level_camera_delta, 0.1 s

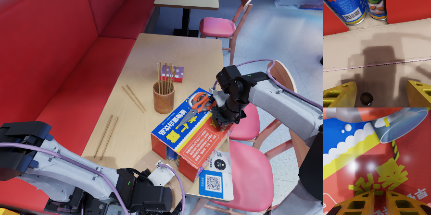R 216 573 414, -6 98 20, 95 0 30, 12. L -14 679 228, 37 78 51, 70 13 -70, 54. Camera 725, 0 76 65, 100 0 0

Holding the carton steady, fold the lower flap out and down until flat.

R497516500497500500499 L518502514496528486486
